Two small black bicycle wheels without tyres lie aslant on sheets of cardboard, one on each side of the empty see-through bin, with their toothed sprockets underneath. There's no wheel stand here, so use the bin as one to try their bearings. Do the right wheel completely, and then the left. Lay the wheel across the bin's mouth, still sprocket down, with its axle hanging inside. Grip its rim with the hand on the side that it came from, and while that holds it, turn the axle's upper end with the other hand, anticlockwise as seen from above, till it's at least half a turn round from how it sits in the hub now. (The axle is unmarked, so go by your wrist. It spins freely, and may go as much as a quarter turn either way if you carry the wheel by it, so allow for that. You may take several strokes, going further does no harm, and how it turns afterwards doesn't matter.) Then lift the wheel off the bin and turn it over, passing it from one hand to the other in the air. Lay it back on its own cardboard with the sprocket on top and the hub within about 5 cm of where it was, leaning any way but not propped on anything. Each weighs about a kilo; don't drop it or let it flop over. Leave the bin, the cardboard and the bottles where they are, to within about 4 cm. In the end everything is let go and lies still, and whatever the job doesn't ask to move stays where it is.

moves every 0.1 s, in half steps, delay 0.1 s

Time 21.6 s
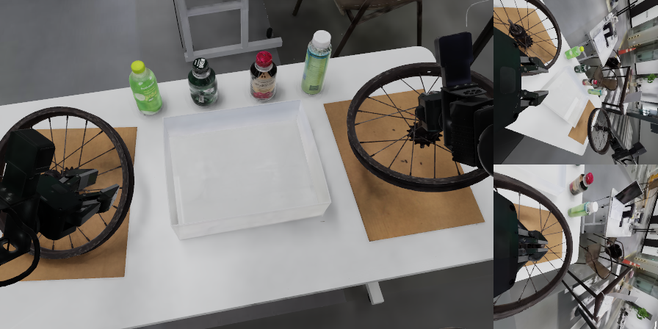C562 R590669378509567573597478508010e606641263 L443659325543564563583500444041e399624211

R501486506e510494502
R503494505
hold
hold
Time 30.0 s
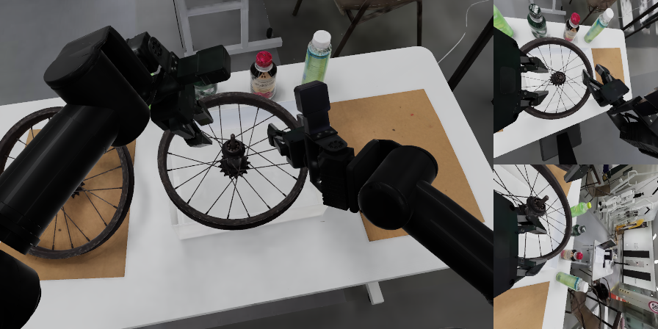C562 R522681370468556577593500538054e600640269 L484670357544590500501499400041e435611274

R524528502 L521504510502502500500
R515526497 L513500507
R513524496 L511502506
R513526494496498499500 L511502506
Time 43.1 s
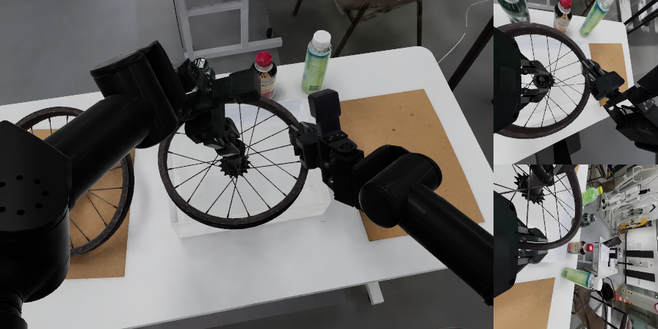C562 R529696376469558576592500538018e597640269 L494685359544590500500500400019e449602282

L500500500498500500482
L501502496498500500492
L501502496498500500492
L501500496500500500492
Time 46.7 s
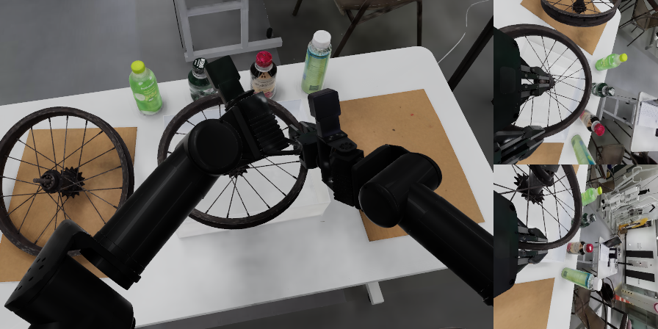C562 R529696376469557576592500538018e597640270 L494685360477590538584499554009e457628271

L490506498498460500492e528488511
L491506496498460500492e525480517
L488506498497478504491
L488506498497492504491
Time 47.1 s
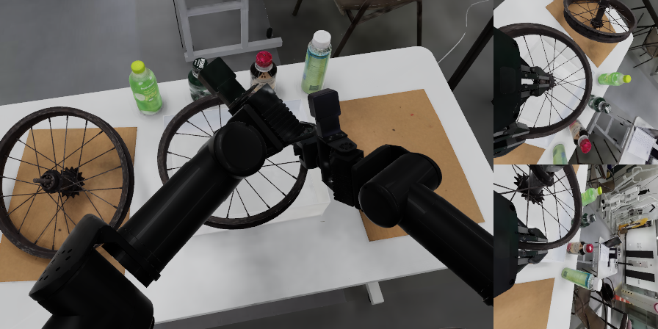C562 R529696376469558575592500538018e597640270 L494685360470590531569498572010e462627272

L488506498
L488506498
L488506498
L488506498
L488506498
L488506498
R502500500500500500528 L488506498
R502500500500500500528 L488506498
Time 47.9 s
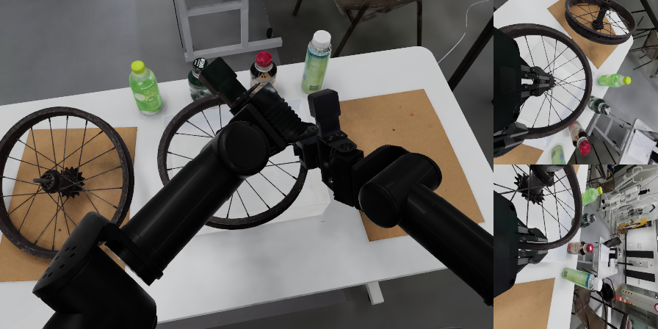C562 R529696376469558576593500538021e597640269 L494685360469590531569498573009e462626272

R500500500500500500523 L488506498
R492498499500498500507 L490504498
R493498497 L492504499
R493500497 L492504499
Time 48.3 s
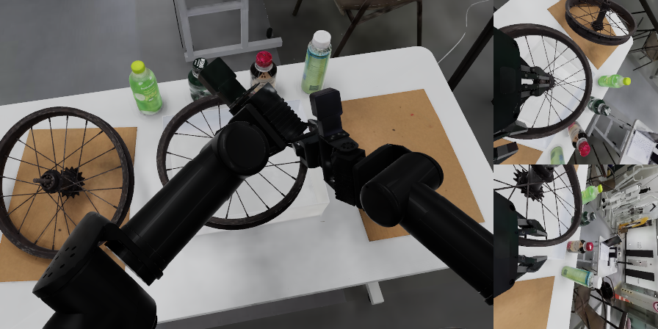C562 R530696377470557576593499538044e597640270 L494685360469590531568499573009e462626272

R494502497 L492504499
R496504497 L492504499
R511478486500500502500 L492504499
R523452474499500504500 L492504499
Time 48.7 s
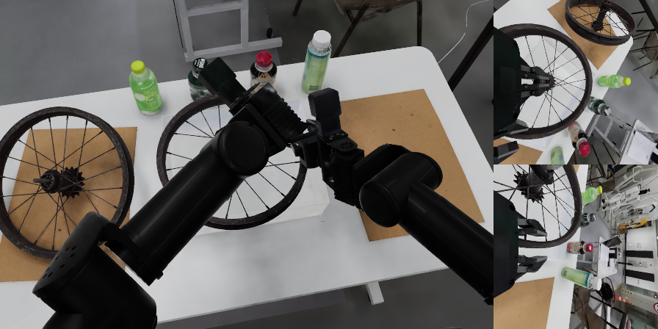C562 R529695375469558575592500538044e599640269 L494685360469590531568499573009e462626272

R526454480 L492504499
R538464481499500508500 L492496499
R550468475493500515500 L492486499500500502492e477480512
R546476484496502509500 L496486501e475476516
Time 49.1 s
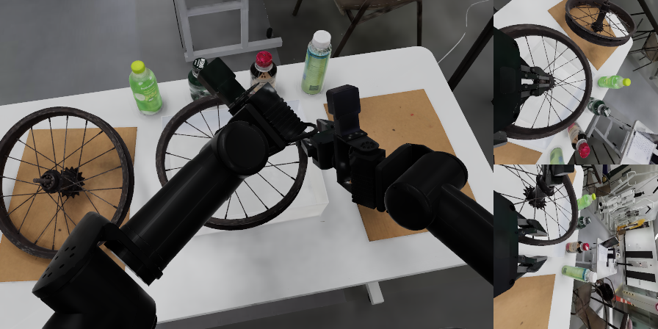C562 R536686370464557574592508538044e609638265 L493685359469591529567500574009e461626273

R546480484496500511500 L495464505502508498492
R555480478492500519500 L497442506505510495492
R550486491496502511500 L500448510507506495492
R542484483495502515500 L502444509509510483492
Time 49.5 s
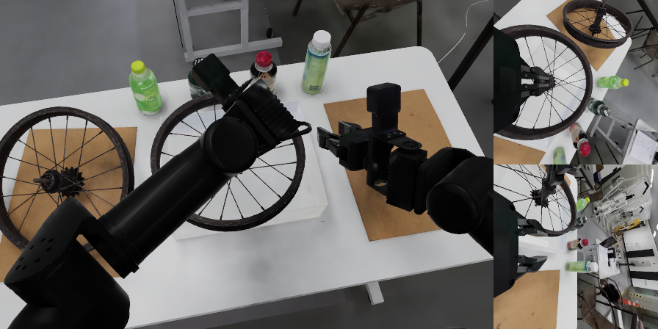C562 R546683367460556572591517538044e618635259 L491680359471591531571499571009e452623273

R544474472489500524500 L498438500509518473492e412480494
R541470467489502528500 L488430500514518468492e397476487
R517468463488502532500e530494459 L480428500516516470492
R498472457485500534500 L486434497516514468492
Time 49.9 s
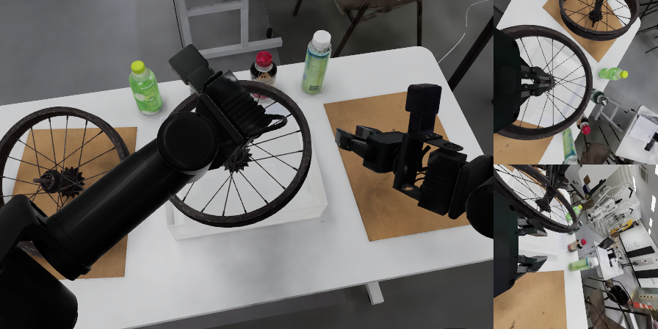C562 R550677360447552567585540536044e626632253 L490670357495592538577480561009e437621270

R496470458485500534500 L491440492516514466492
R491468460487500534500 L492446488517514464492
R491470460488500532500 L492446490517512464492
R491472460486500532500 L492450490516510466492e441496456
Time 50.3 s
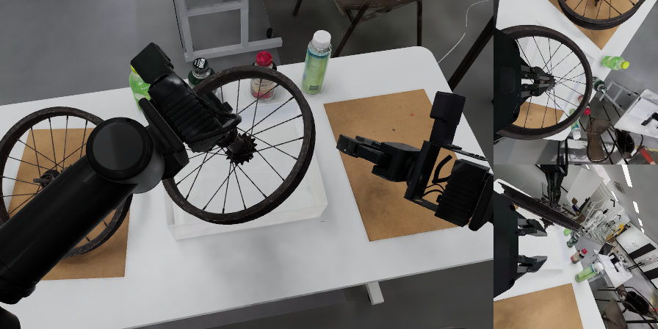C562 R548670351434544562571563531044e629632246 L488662354521587546574456550009e423622261

R493472462486500532500 L494452489519510465492e445496455
R493472464488502530500 L494454489519510465492
R492474466489502528500 L494456489519508465492
R487478469488500530500 L496462487521508465492
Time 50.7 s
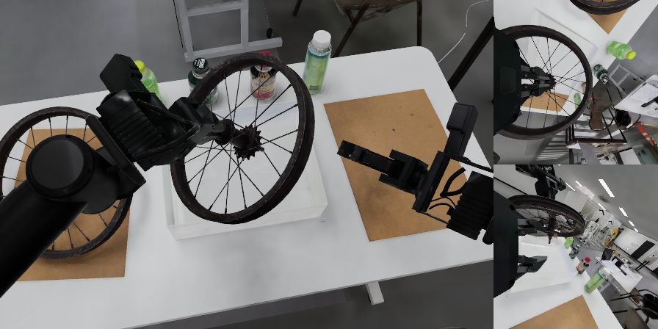C562 R545664344425533558554581524044e631632241 L487656351543573552564434539009e414622252

R486478475488500532500 L499466484521508465492
R481480484485500534500 L501470484519508465492
R479482494485500534500 L503470484519506465492
R478484498485500534500e472530495 L503472484519504463492
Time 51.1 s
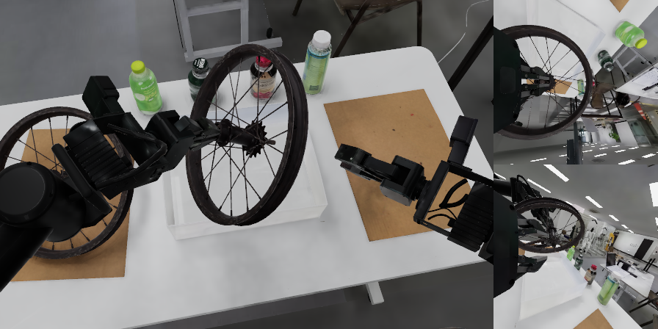C562 R541659340419519555532594515044e629634238 L487653347562554558548416527009e408624242

R478484500486500532500e471530494 L503478482519504463492
R481484503488502530500 L505484483521504465492
R483484503491502529500 L503488486519502465492
R482488499491500525500 L505492487517502463492
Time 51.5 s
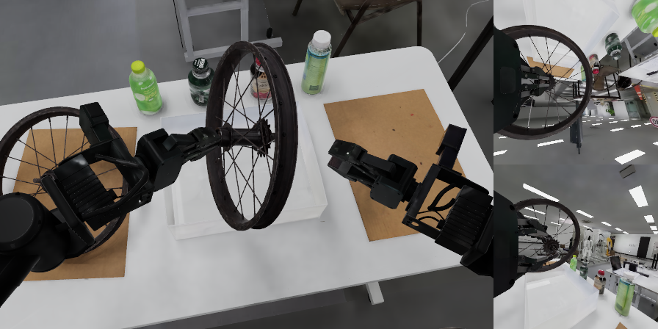C562 R536656339416504554508600505044e624639237 L487653342575526561523404513009e407627235

R484492499492500521500 L507494487517502464492e516532479
R492494500493500513500 L505492493511500476492e517526487
R494496501497500507500 L507486497508500479492
R494496501497500507500 L507480497512500478492
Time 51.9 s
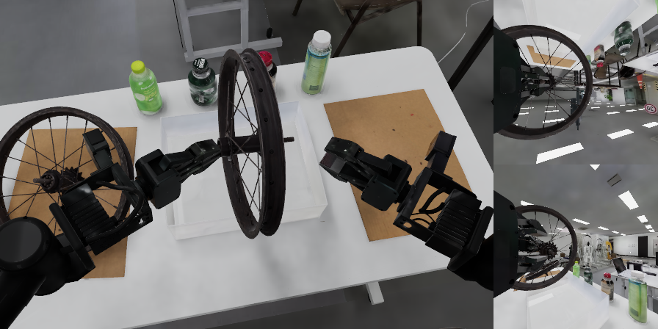C562 R534655339416499554500600502044e622641237 L488656340578513562510401508009e409631231

R494496499497500507500 L509482498513500476492
R496496499497500507500 L509484496510500478492
R494496501496500509500 L506480501507500487492
R490496500496500511500 L506478503505500493492
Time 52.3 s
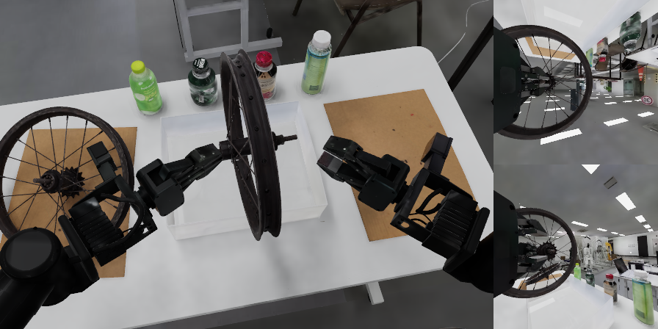C562 R533654339416495554494600499044e621642237 L489657339578502562500400503009e410633230

R494496499497500507500 L503476505505500495492
L503474505505500493492
L503474505505500493492
L505474505505500495492
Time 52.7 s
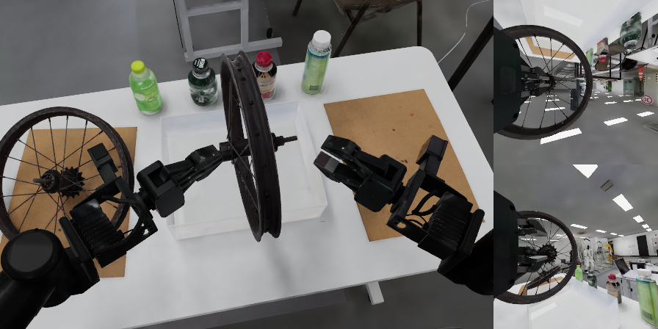C562 R532653339416493554490600498044e620643237 L489657339578501562499400502009e411634230

L503478505
L504480503
L502488502
L502494500
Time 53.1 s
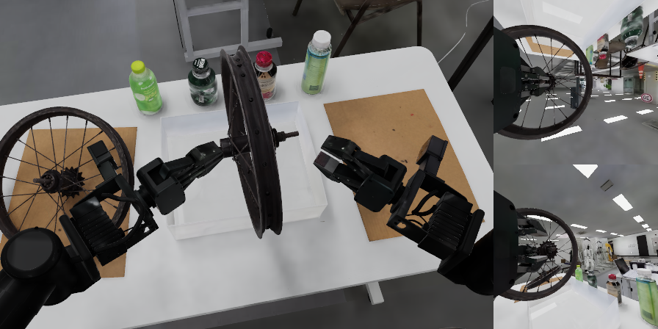C562 R532653339416493554490599498044e620643237 L489654339578499562498400501009e411634231

hold
hold
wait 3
R477502516500498500488
R458502527502498498488
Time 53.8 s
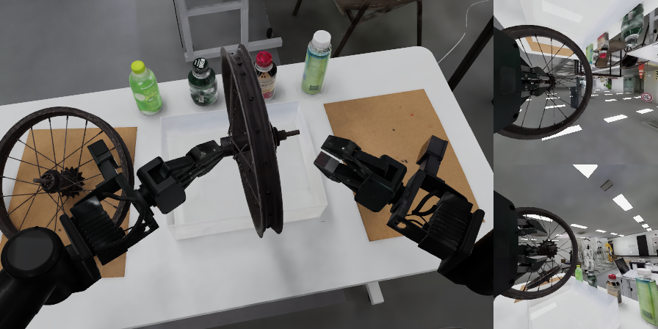C562 R531654340416493554491600497041e618644238 L489654339578499562498400501009e411634231

R452498526502496498491
R466498520
R470498517
R473500513
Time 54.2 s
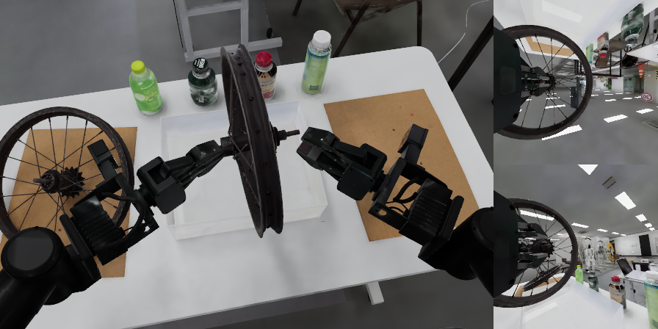C562 R524654344415494552491600498033e614645243 L489654339578499562498400501009e411634231

R477498512
R482498509
R484500509
R484500507
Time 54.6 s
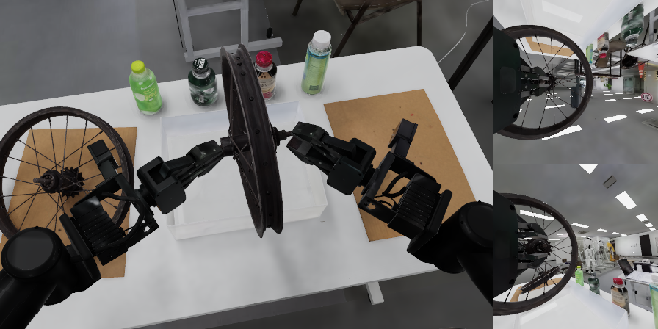C562 R520653346415493552491600498033e611646246 L489654339578499562498400501009e411634231

R484500507
R484500507
R489500506
R493500503502498500468
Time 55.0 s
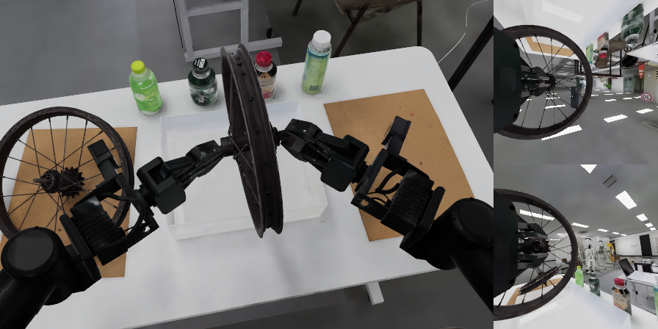C562 R518653348415493552491600498033e609647247 L489654339578499562498400501009e411634231

R496500501502498500468
R496500499500500500480
R498500500500500500483
R498500500500500500483
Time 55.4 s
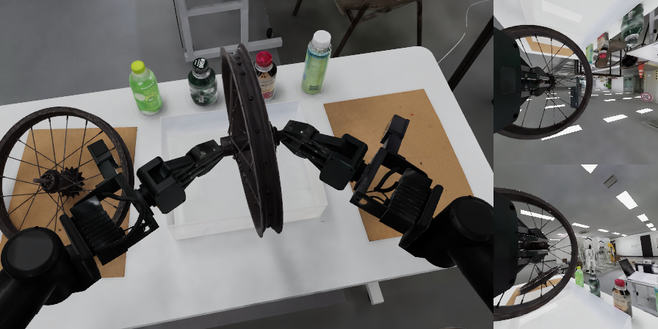C562 R518653348415493552491600499018e609647248 L489654339578499563498400500009e411634231

R498500500500500500483
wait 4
L500500500498500500540
L500500500498500500540
L500506498500500502533
R498486500 L500512500500500502514
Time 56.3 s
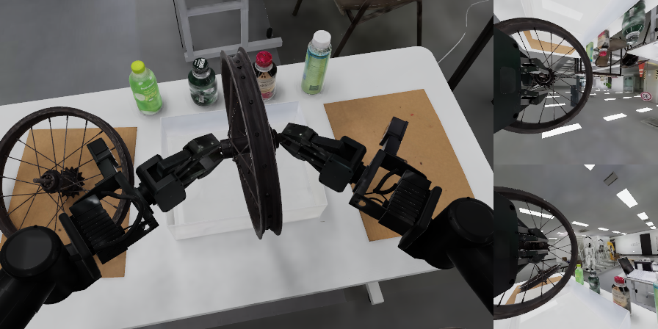C562 R518656348415495552493600497018e609647247 L489652339578497562496400500047e411634231

R500484502 L498514500
R500486502 L498514500
R502490502 L498510500
R502492502 L498508500
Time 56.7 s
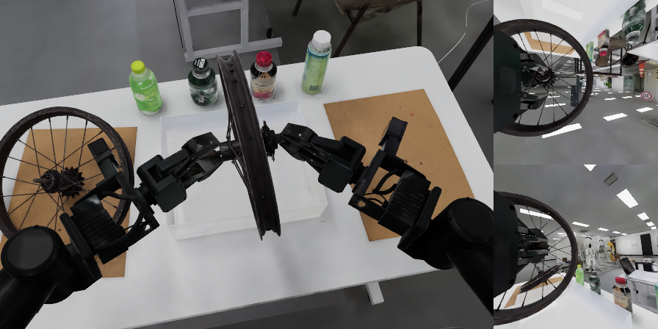C562 R517655347415495552492600498018e609647247 L489652339578497562497400500051e411633230

R502492502 L498508500
R506492503500500500490 L475506481499496508500
R510494502501502496490 L452504463500494512500
R512496502501502494490 L442500452499494514500
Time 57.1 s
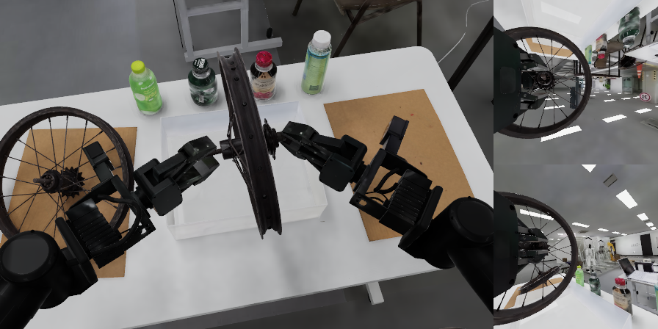C562 R518653348415495552493600498018e609647247 L485654336577501564501400500051e408632227

R508502501 L465502469500496508500
R532498504499506486490 L464510485501492514500
R560490507497512475490 L449518492501488525500
R577482512499516473490 L440518493501488529500
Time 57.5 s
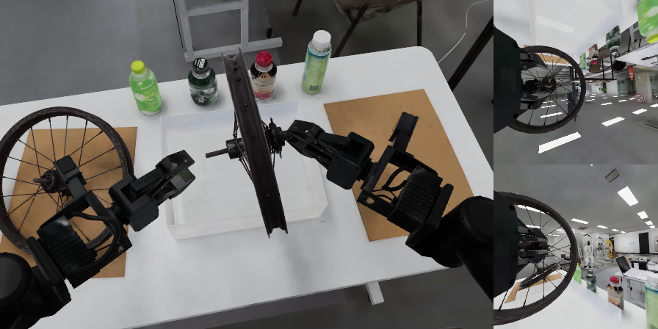C562 R524652349417504556503600497018e614645245 L475656332571510569514401500051e402626220

R573482510499516473490 L447516492499488526500
R558490505498512477490 L463512491501490518500
R560492507498510477490 L463512491501492518500
R567494511499512475490 L457516492500490520500
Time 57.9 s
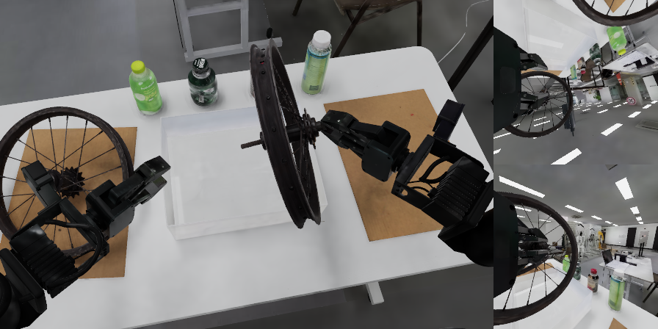C562 R537649350424518562519598495018e622640242 L465660331563522575530405502051e397620215

R564494514500514478490 L460510495503490519500e492486480
R564498516498514477490 L465512491501492518500
R570504517499512473490 L461514493501492518500
R571502522499512475490 L462512495501492518500
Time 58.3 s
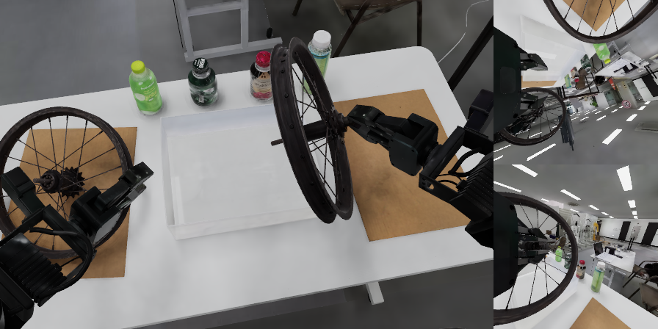C562 R550649353434531568535593492018e627636240 L456663331553529579544410504051e395617212

R573502524499514475490e517484497 L462512495501490518500
R575504522499514475490e515484497 L463512493501490518500
R573504522500514476490 L467512494501492518500
R573512524500514476490 L469510494501494516500
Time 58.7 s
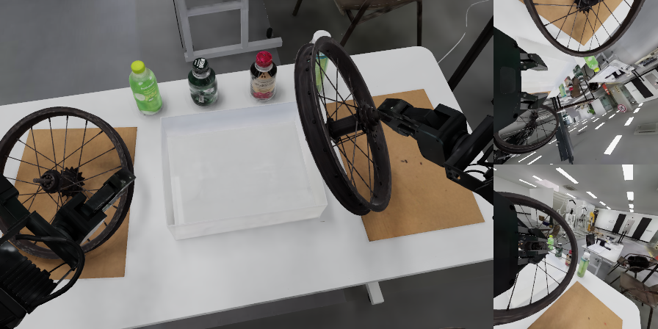C562 R563649357445541573549586487018e631631240 L447666330542536583555417508051e394613210

R574518526499514475490 L467510494501492516500
R576522527497514475490 L467512494501492516500
R576526530499516475490 L471510494499494514500
R573528534500516476490 L471510494499494516500
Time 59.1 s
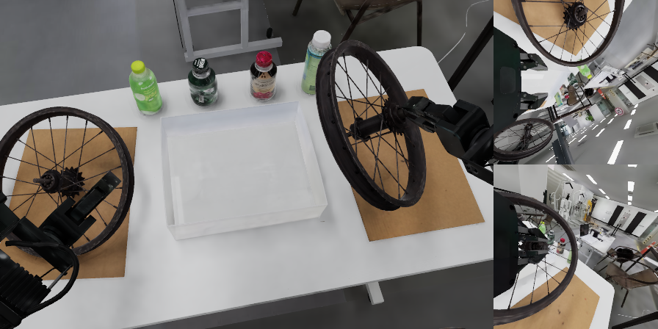C562 R577654362460551577562576481018e634628241 L439669329532541586565425511051e393611208

R573536532498514477490 L472510495501492516500
R549524519499510486490 L487508495500496508500
R551524520499510484490 L487510493499498508500
R560534526500512478490 L476510496500494512500
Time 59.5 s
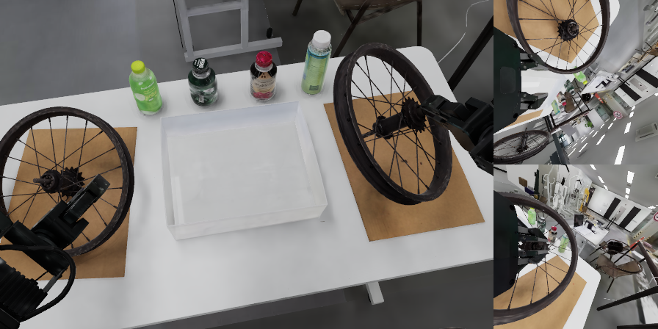C562 R584659365469554578567570478018e634627242 L435670329526543587570430513051e392610208

R576542530499514475490 L471512494501492514500
R549524519499510486490 L487508495500496508500
R541530518499508486490 L485510495499496508500
R545546521499510482490 L476510498500494512500
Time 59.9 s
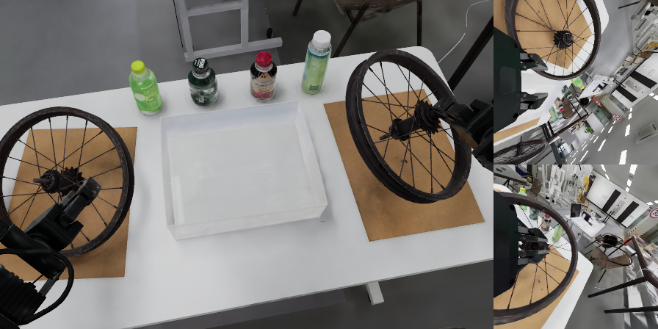C562 R593666369480558579574562473018e633628244 L430671329518544588575436516051e392610207

R551558520500514480490 L472512495500494512500
R538562515501510486490 L471512494500494512500
R530568512500508488490 L469514494499492514500
R525556509498508489490 L474512495500494512500
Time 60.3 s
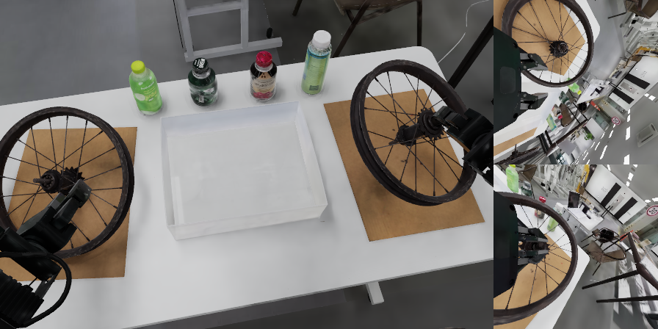C562 R599679372490560579578554469018e630631246 L423673328509545589580444520051e392610207

R519542506499506494490 L474512495500494512500
R515532507 L468514496499492514500
R517528505 L468516496499492514500
R516524503 L470514496499492514500
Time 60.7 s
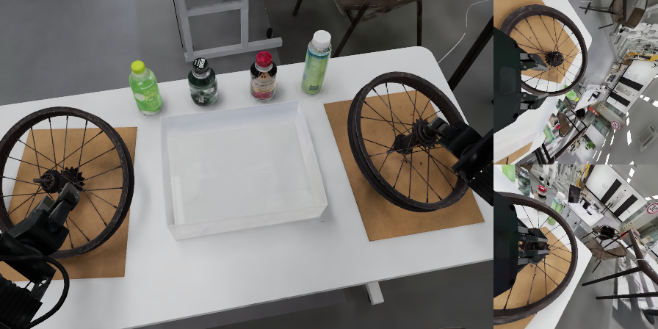C562 R599687372491561579578553468018e627633247 L417676327500545589585452524051e393610206

R517514505 L472514495500494512500
R517510505 L474512495500494512500
R518508503 L474512495500494512500
R516510501 L478510498500494510500
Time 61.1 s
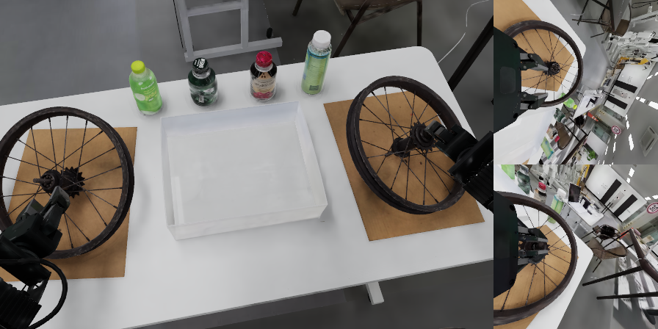C562 R600689372491560580578554468018e626634247 L412678327492544589588461528051e393612206

R516508499499502496533 L478510498500494508500e507514493
R514508499499502496533 L482508499500496508500
R519490477497502493527e512498478 L482508497500496508500
R521474453495502493509 L484506497501496506500
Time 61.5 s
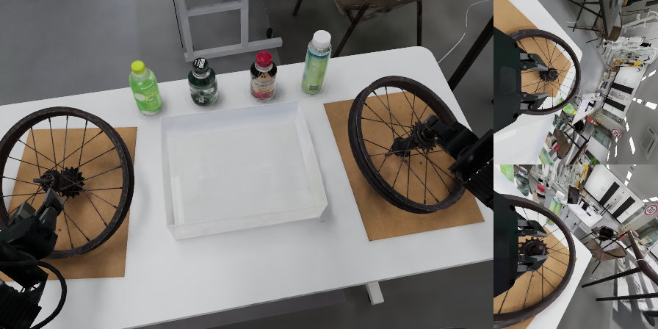C562 R599686373490559581578555469048e627633246 L408679326486543589589467531051e394614206

R524466448497504495492 L486506497499496504500
R523470455495504495491 L490506498499498504500
R519482463495502493493 L494504499
R519486473495502493500 L496504499500498502500
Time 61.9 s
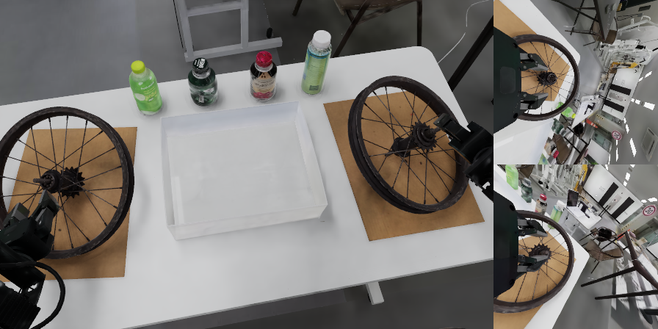C562 R600675366490558581578555470041e632630240 L405680326483543589589469532051e394614205

R519494477495502495500 L496502499
R520494481495502493500
R519500483495504493500 L498500500
R517504485495504495500 L498500500
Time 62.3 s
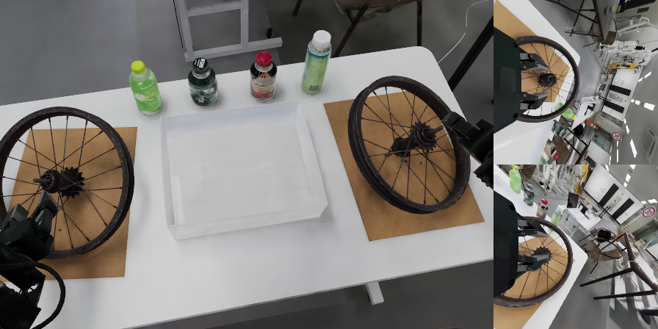C562 R600670363490558581578555470041e635627238 L405680326482543589589470533051e394615205

R517508487495504495500 L498502500500500502500
R519506487495504493500 L496502499
R519506487495504495500
R519506487495502495500
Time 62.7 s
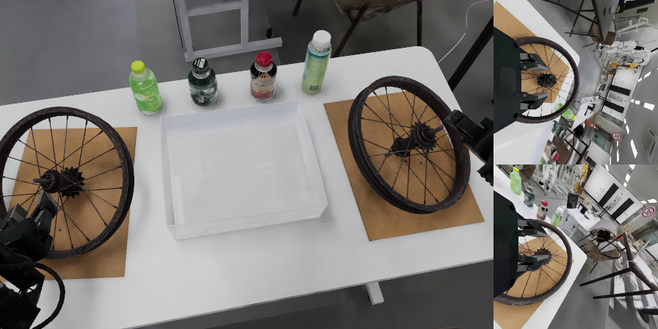C562 R600667362490558581578555470041e636626237 L405680326482543588590470533051e394615205

R518512489495502493500
R518518491495504493500
R518522491495504495500
R518522493495504495500
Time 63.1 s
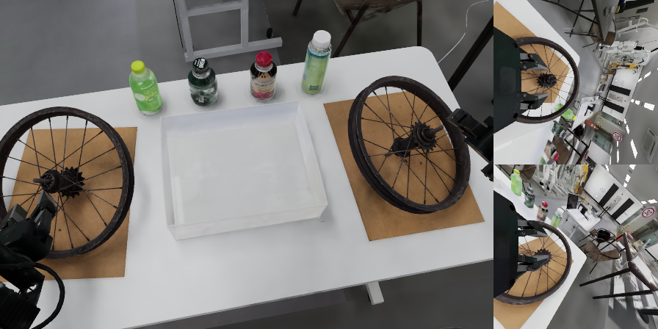C562 R600666361490558581578555470041e637625237 L404680326482543588590470533051e394615205

R518520493495504495500
R516520493495504495500
R511516494
R507510497
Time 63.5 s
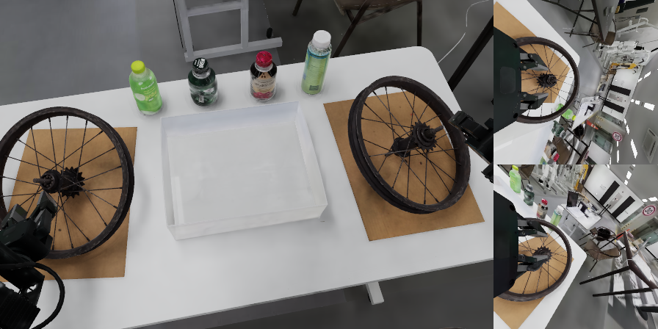C562 R602667361492560580578553468041e637625236 L404680326482543588590470533051e394615205

R504506499
R502502498
hold
hold
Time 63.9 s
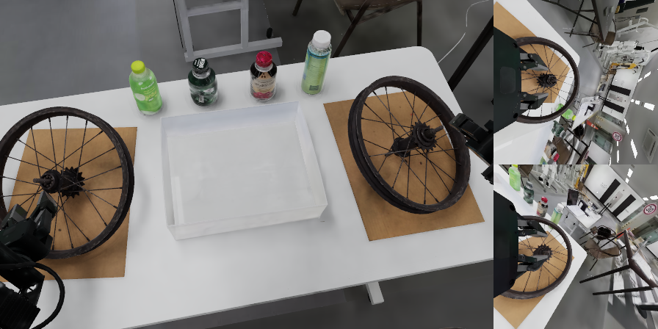C562 R602668360493560579579552467041e637625236 L404680326482543588590470533051e395616206

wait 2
L494514521500498500495
L488526543500498500495
L490528553
L489526557
L490522551502498498490
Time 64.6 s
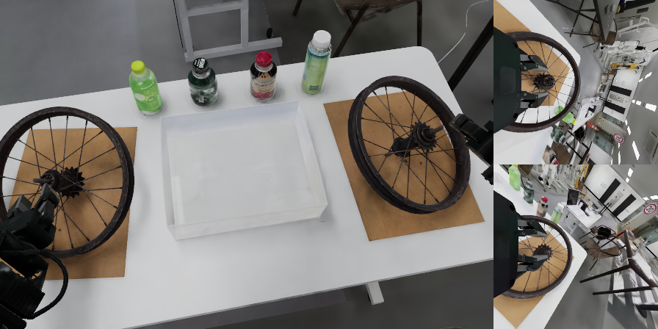C562 R602668360493560579579552467041e637625236 L402687335481543588590471534046e399623210

L492516545502498498490
L496510534502500500488
L497506526502500500492
L499504518500500500489
